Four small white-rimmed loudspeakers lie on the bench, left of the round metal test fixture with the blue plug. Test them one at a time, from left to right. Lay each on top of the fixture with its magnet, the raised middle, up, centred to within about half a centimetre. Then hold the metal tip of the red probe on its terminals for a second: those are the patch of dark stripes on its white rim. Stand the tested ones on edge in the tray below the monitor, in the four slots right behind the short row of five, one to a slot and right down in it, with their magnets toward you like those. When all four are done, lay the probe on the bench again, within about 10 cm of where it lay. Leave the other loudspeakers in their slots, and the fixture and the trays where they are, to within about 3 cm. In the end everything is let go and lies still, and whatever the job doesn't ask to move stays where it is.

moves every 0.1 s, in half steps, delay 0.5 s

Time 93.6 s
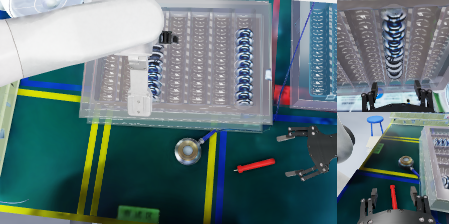C576 R541699270407533485484501599063e618623223 L474695332501595532400500504070e408604280

hold
hold
hold
hold
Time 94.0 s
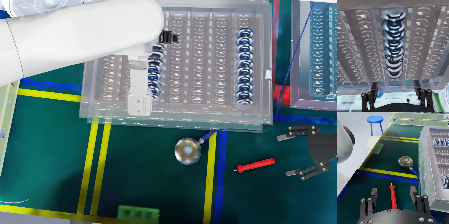C576 R541699270407533485484501599063e618623223 L474695332501595533400500504070e408604280

hold
hold
hold
hold
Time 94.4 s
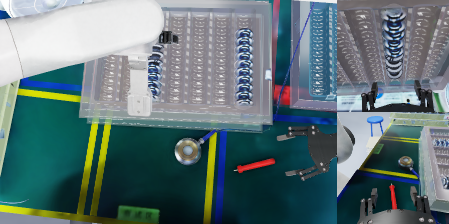C576 R541699270407533485484501599063e618623223 L474695332501595532400500504070e408604280

done
